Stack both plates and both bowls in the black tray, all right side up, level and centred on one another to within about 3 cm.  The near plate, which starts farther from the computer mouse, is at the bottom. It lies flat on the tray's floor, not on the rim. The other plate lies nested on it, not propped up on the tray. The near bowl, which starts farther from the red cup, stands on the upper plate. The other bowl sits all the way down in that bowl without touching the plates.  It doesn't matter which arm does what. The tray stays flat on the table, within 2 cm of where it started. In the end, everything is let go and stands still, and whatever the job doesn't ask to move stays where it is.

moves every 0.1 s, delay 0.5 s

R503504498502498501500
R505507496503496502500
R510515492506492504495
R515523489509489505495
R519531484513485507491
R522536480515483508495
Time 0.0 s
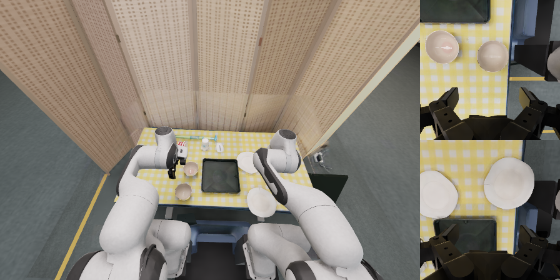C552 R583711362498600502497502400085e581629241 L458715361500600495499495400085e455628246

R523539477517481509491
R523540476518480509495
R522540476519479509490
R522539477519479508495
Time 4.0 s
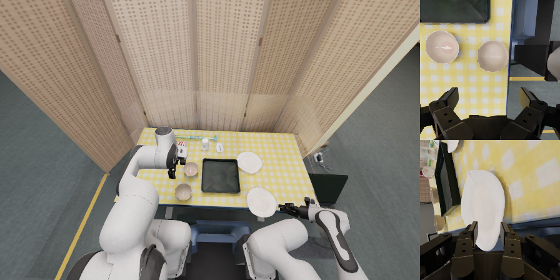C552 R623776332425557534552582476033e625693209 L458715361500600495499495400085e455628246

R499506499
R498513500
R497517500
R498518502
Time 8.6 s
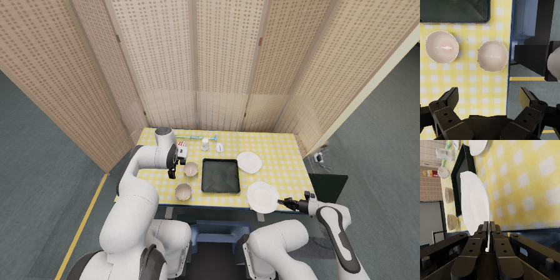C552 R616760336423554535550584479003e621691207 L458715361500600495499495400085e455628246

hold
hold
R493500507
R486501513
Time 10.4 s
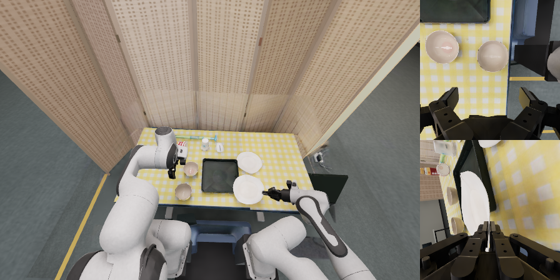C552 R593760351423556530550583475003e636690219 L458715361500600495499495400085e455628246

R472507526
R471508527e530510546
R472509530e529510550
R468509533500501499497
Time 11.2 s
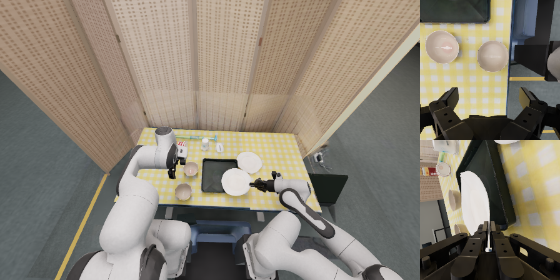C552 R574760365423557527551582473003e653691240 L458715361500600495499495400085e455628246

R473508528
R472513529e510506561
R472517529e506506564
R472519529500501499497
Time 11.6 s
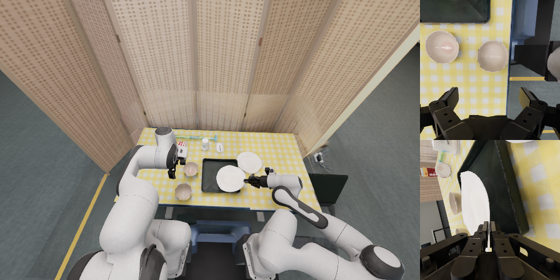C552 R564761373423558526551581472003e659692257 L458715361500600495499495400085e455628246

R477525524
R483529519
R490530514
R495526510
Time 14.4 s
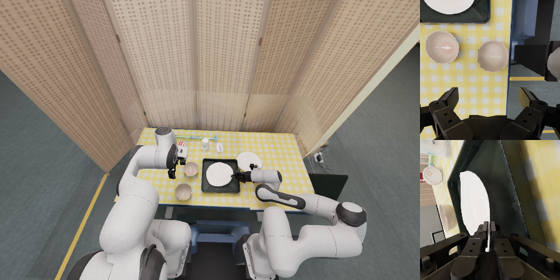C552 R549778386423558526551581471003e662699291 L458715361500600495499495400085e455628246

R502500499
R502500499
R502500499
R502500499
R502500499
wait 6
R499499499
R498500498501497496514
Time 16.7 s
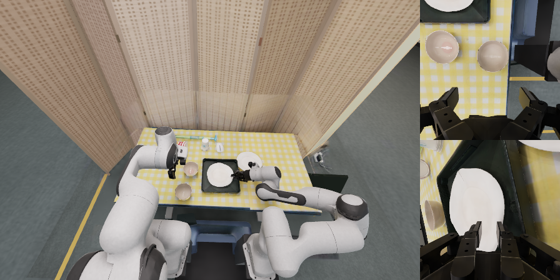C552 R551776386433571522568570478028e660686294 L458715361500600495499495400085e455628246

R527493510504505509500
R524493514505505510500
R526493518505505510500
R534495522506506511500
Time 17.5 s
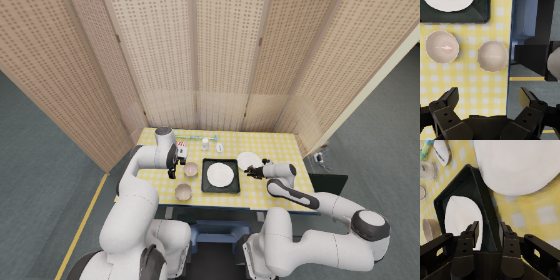C552 R576769390439573530566568468030e660681277 L458715361500600495499495400085e455628246

R527497517506505510500
R529497517506505510500
R529498518507505510500
R532498519507506510500
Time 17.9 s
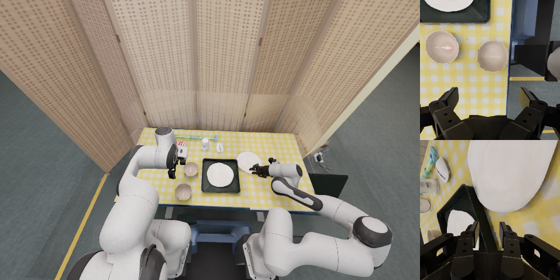C552 R586769395439570536561571465030e661685272 L458715361500600495499495400085e455628246

R527498517507505510500
R521504514506504509500e501529492
R514508511506503508500e501526496
R510512510505502507500
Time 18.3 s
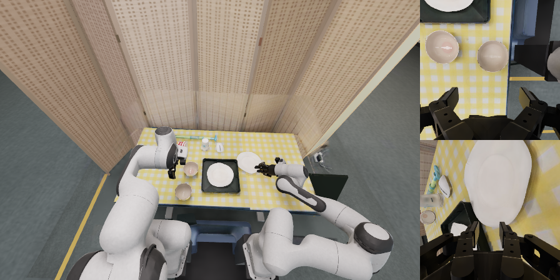C552 R596769399439567542556574462030e662690268 L458715361500600495499495400085e455628246

R507512510505502506500
R505510510506502506500
R503509511506501506500
R502509511506501506500e502517505
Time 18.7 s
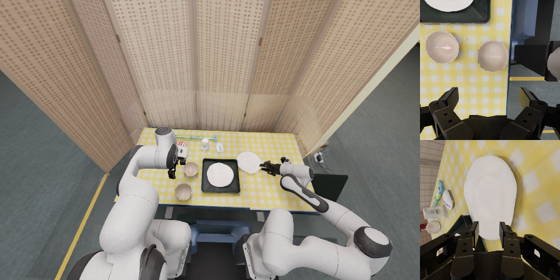C552 R605770403439564547551577461030e662694266 L458715361500600495499495400085e455628246

R502509512506502506500e502515506
R503509512506502505500
R502508510505502504500
R501506509505501504500
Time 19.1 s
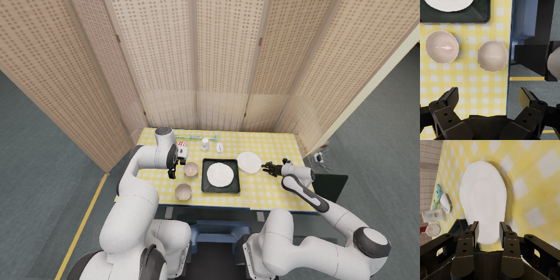C552 R608773403439563548549578460030e662696266 L458715361500600495499495400085e455628246

R500504508505501504500
R499503507505501504500e501511502
R498503507505501504500e501511502
R497503507505501503500
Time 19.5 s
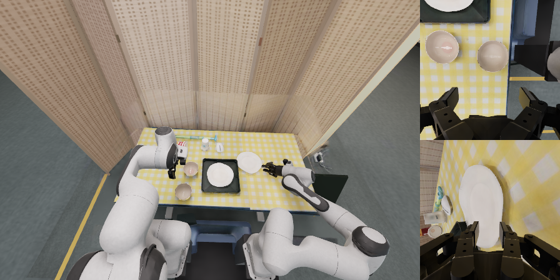C552 R609775404438562549547579461030e662697267 L458715361500600495499495400085e455628246

R497503506504500503500
R498502505503500502500
R499500504
R500499502
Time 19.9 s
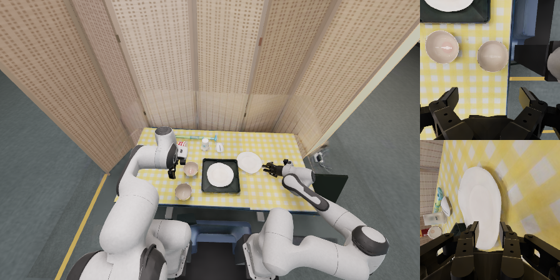C552 R610776405438560550546580461030e662698268 L458715361500600495499495400085e455628246

hold
hold
hold
hold
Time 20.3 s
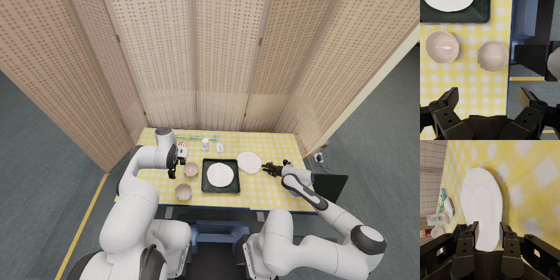C552 R609776406437557552544582464030e662699268 L458715361500600495499495400085e455628246

hold
hold
hold
hold
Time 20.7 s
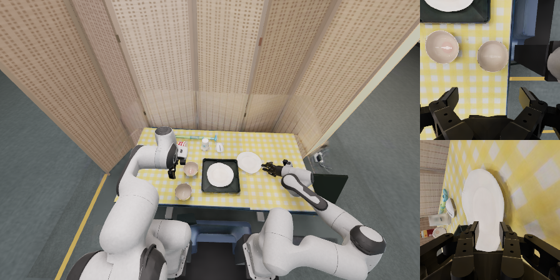C552 R609776406437557552544582464030e662700268 L458715361500600495499495400085e455628246

hold
hold
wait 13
R500507500
R499514499
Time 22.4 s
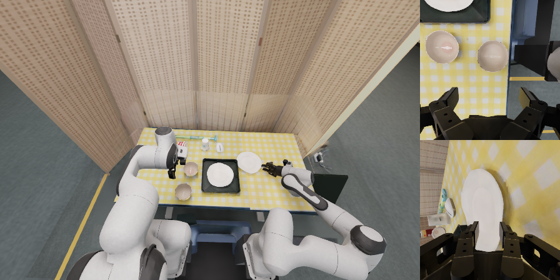C552 R609776406437558552545582464030e662700268 L458715361500600495499495400085e455628246

R499519500
R499523501
R499521503
R499518506e501505512
R498513508e502503513
R498511508
R499510507
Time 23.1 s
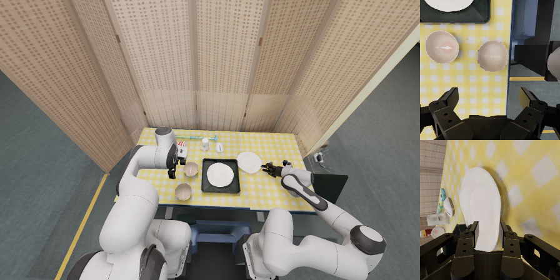C552 R609779405436558551544581462030e662700268 L458715361500600495499495400085e455628246

R500509506
R501509505
R500508504
R497505506e501495512
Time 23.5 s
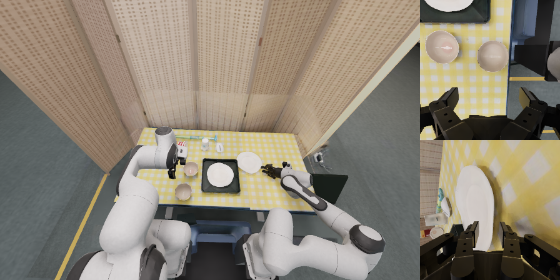C552 R609781405436557552543582463030e662700269 L458715361500600495499495400085e455628246

R493502507e501494514
R490501508
R489500508
R490500507
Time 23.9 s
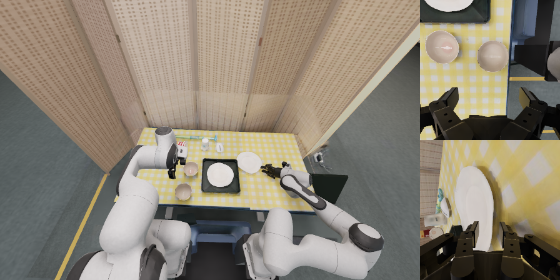C552 R609782406437557552544582463030e663700271 L458715361500600495499495400085e455628246

R491500507
R494500504
R496500502
hold
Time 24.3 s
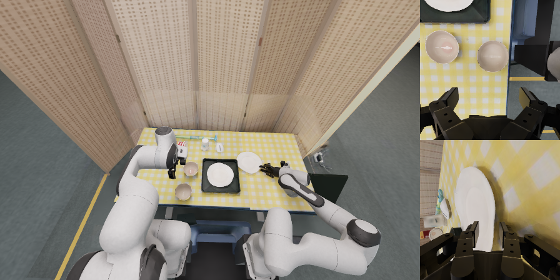C552 R606783409436557552544582465030e663700275 L458715361500600495499495400085e455628246

hold
R500498499498501501470
R500498499498501501470
R500497499498501501473e500490502
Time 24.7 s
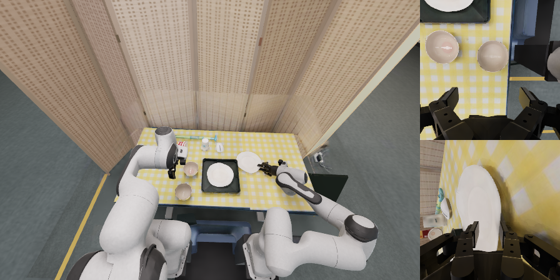C552 R603783411436557552545582466030e663700278 L458715361500600495499495400085e455628246

R500496499498501501482e500490502
R499493499498501500491
R499491498
R502484497
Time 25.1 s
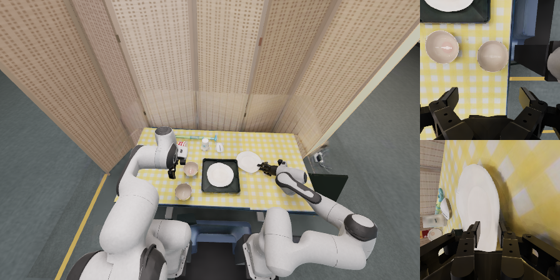C552 R603783411436557552545582465013e663699279 L458715361500600495499495400085e455628246

R505478497500499500500
R512463496
R518450494500500502497
R520443491
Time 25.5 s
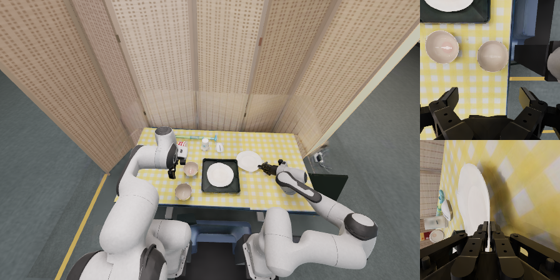C552 R603782411436557552544582464003e663698279 L458715361500600495499495400085e455628246

R519441488500499503497
R511459487499499502497
R504476487498499502497
R498489489498499502497
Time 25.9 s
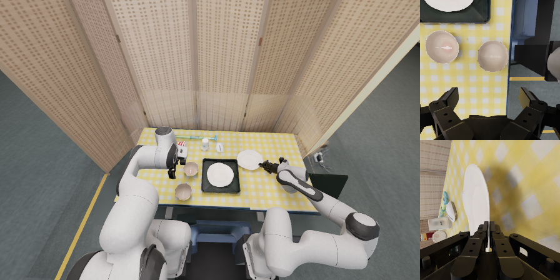C552 R607773414437556554544583466003e662694276 L458715361500600495499495400085e455628246

R496494490498499502497
R496494491498499502497
R498494492498499502497
R499493493
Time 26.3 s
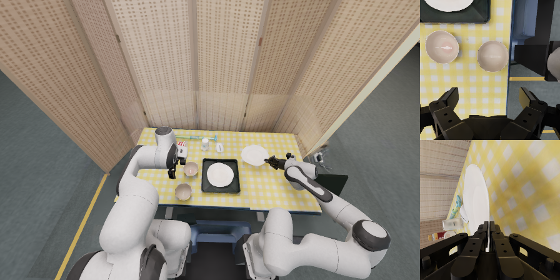C552 R612762413437555555544584467003e662690272 L458715361500600495499495400085e455628246

R501494495
R501496497
hold
hold
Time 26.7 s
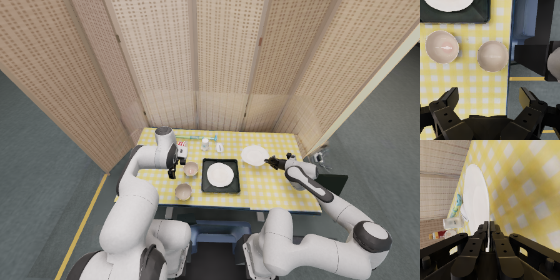C552 R611762412436555553543584466003e662690270 L458715361500600495499495400085e455628246

R498500502
R499500502
R499500502
R500500502
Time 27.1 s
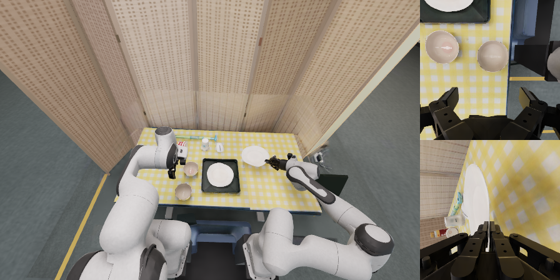C552 R611760410435555553542584465003e662690269 L458715361500600495499495400085e455628246

R500500502
R500500502
R500500502
R500500502
R500500502
R500500502
R500501502
R500501502
R501501502
R501501502
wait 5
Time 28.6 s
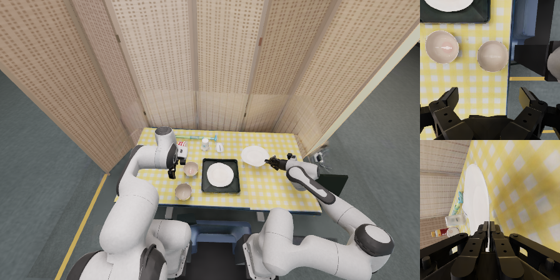C552 R611760410435554553542584465003e662690269 L458715361500600495499495400085e455628246

R491502496500498500497
R482502493500496501497
R468503488500492501497
R457504484500490501497
R455505483500489501497
R454506481500488501497
R454506480500488501497
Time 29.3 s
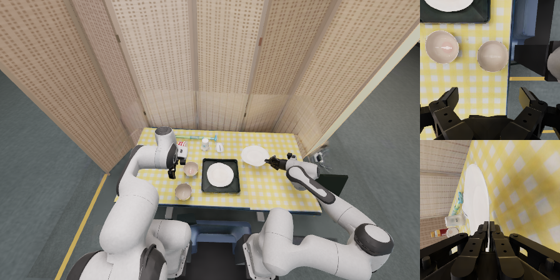C552 R610760411435555553543584466003e662690269 L458715361500600495499495400085e455628246

R453507480501488500497
R452506479501487500497
R452507479502487500497
R452506479502487500497
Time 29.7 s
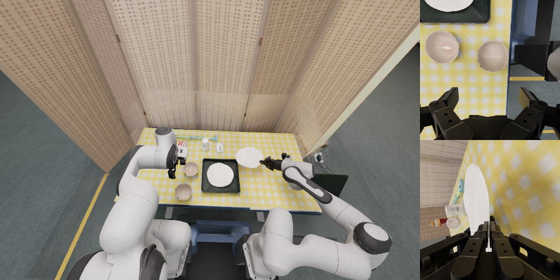C552 R596761407428554544545584470003e662691272 L458715361500600495499495400085e455628246

R453507479502487501497
R453507479502487501497
R453507479502486501497
R453507479502486501497
